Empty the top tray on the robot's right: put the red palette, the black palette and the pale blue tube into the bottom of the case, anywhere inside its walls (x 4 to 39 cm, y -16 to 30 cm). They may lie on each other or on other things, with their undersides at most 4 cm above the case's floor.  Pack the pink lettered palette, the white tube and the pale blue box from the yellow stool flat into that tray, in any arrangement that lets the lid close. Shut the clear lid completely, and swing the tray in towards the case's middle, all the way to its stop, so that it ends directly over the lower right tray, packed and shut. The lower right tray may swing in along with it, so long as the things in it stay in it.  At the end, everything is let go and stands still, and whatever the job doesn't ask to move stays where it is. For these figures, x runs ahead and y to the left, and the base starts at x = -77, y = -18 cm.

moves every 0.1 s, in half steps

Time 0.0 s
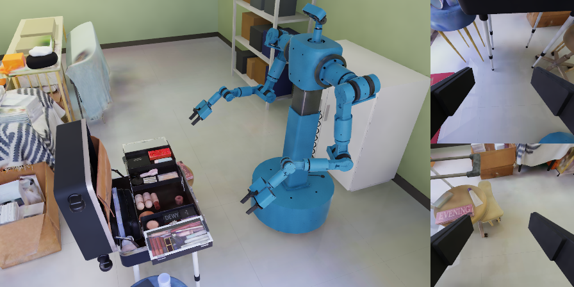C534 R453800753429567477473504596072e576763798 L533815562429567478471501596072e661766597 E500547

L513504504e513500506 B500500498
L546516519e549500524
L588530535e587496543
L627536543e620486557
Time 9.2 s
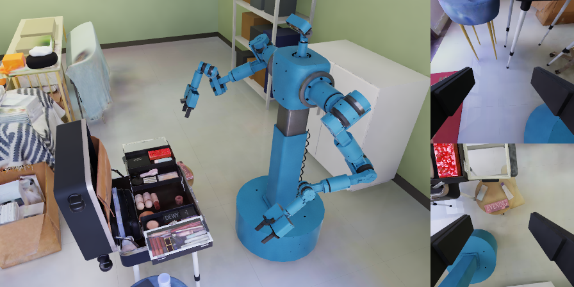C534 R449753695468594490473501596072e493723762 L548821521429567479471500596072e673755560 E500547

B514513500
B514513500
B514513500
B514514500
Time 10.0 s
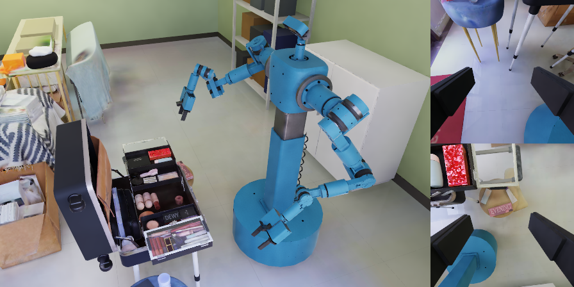C534 R444753686468594490473501596072e488723753 L543821513429567479471500596072e668755551 E500547

B514514500
B514514500
B514514500
B514514500
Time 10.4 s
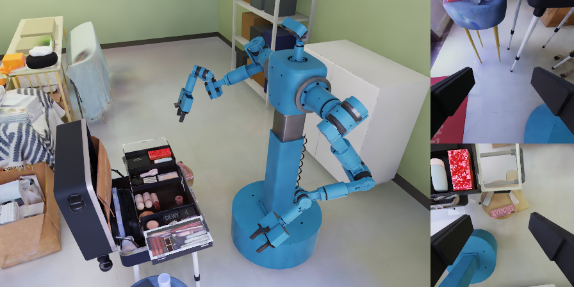C534 R442753682468594490473501596072e485723748 L540821508429567479471500596072e665755547 E500547

B515514500
B515513500
B515513500
B514513500
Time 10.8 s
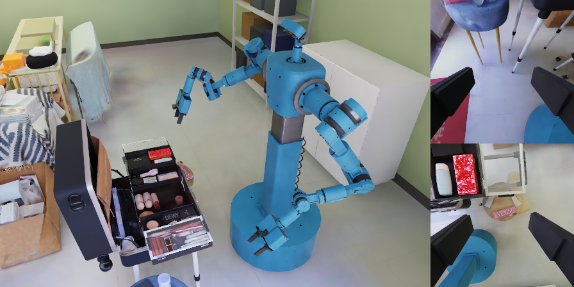C534 R439753677468594490473501596072e483723744 L538821504429567479471500596072e663755543 E500547

B514514500
B514514500
B514514500
B515514500
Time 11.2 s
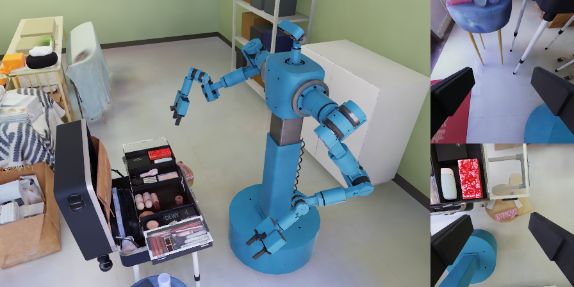C534 R437753673468594490473501596072e480723740 L535821499429567479471500596072e660755538 E500547

B515514500
B515514500
B514514500
B514514500
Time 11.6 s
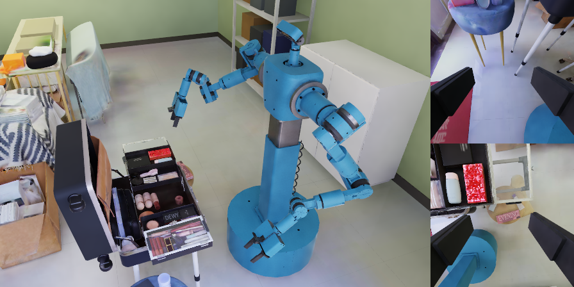C534 R435753669468594490473501596072e478723735 L533821495429567479471500596072e658755534 E500547

B514513500
B514513500
B514513500
B514514500
